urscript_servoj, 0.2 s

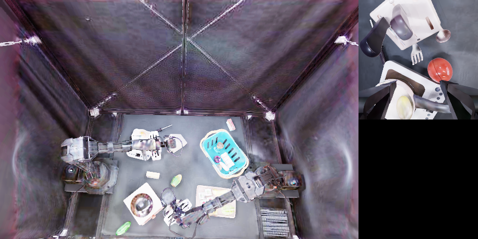R joints 25 35 -13 -25 63 87, -162 35 52, 29 25 -92, -64 77 1, 48. L joints 16 2 23 19 61 -3, 155 149 123, 29 0 -96, -94 -16 -29, 63. Camera -232 11 1256, 44 1 -90, 3 -100 0
servoj([0.4404, 0.6051, -0.2259, -0.4389, 1.0982, 1.5234]) # right
rq_move(61) # right
servoj([0.2798, 0.0327, 0.4084, 0.3259, 1.0647, -0.0448]) # left
rq_move(0) # left

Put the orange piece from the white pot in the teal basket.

servoj([0.4363, 0.6356, -0.2381, -0.4426, 1.1150, 1.5328]) # right
rq_move(57) # right
